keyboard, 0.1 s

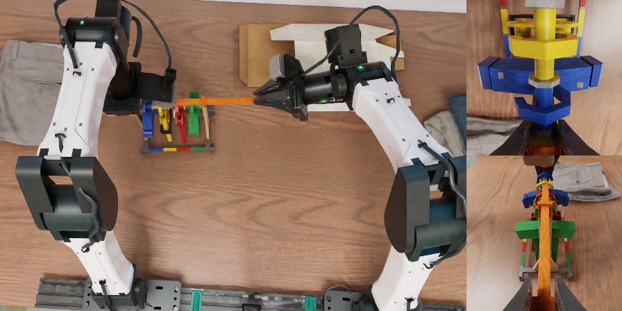R 50 724 345, -93 37 0, 0 0 100, 16. L -210 759 342, -2 100 -2, 2 -2 -100, 18. Camera 921, 0 96 30, 100 0 0

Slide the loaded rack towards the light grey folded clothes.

R> a7 x16 L> a2 w1 e1 x18
